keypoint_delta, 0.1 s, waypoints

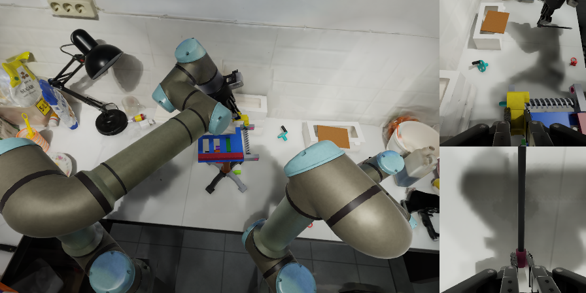R 549 980 492, 2 96 27, -100 0 8, 12. L 73 698 606, 49 87 4, 3 3 -100, 17. Camera 1053, 1 83 56, 100 -2 0

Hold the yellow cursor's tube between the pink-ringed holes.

R501500499486500503510500501 L507503495501499511503500477
